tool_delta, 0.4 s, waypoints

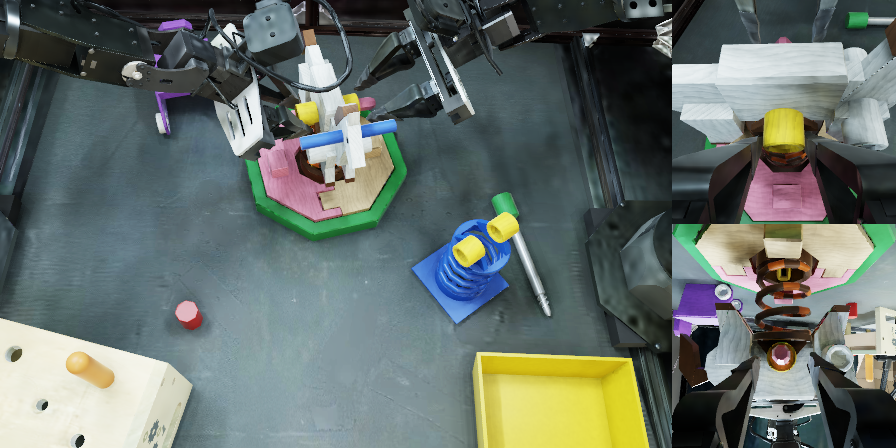R 65 554 437, -84 50 -22, 27 3 -96, 40. L -19 565 417, 70 67 22, 26 4 -96, 28. Camera 699, 4 90 44, 100 -5 0

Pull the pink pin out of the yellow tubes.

R502501500500500501460 L500500500500500500472
